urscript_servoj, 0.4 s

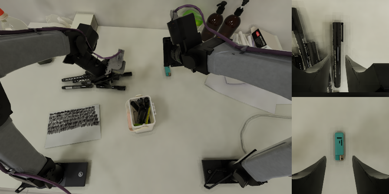R joints 30 104 70 -13 18 17, 420 -115 105, 73 6 -68, 9 -100 1, 45. L joints -15 115 80 -51 35 77, 342 143 42, -10 -57 -82, -99 8 7, 25. Camera 53 0 564, 39 -1 -92, -2 -100 1
servoj([0.5249, 1.8089, 1.2276, -0.2235, 0.3148, 0.2989]) # right
rq_move(124) # right
servoj([-0.2646, 2.0028, 1.3931, -0.8911, 0.6162, 1.3369]) # left
rq_move(180) # left

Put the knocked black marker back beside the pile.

rq_move(121) # right
servoj([-0.2208, 1.8706, 1.4833, -1.1081, 0.6164, 1.3940]) # left
rq_move(185) # left
